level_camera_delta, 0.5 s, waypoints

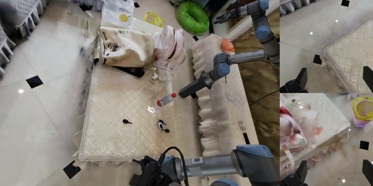R 875 522 1006, -42 87 28, 57 1 82, 87. L 170 527 -53, -40 88 25, 53 1 85, 88. Camera 957, 35 84 41, 92 -38 0

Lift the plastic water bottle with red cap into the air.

R470504428500485498500 L511543553508516503500
